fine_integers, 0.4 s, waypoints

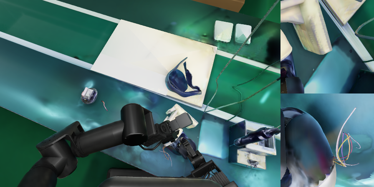R 247 -192 83, 66 26 -71, 57 46 69, 90. L 313 -131 150, 25 -54 -80, -91 -42 0, 3. Camera 167 22 892, 40 2 -92, 4 -100 0
24698,-19225,8260,11845,22250,7877,8972,31297,-13124,15046,22747,-14476,7549,333

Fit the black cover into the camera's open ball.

25123,-18709,7661,11864,22300,8028,4841,31091,-12303,13985,23008,-14579,7191,244
